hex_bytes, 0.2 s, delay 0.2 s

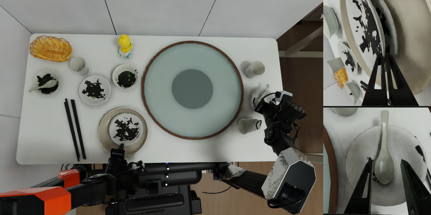R 492 784 166, 26 67 70, 94 0 -35, 32. L -123 796 -19, 13 66 74, -8 75 -65, 4. Camera 853, 5 98 17, 100 -5 0

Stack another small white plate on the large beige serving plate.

800800800800800800A518057F8805800800800FFF
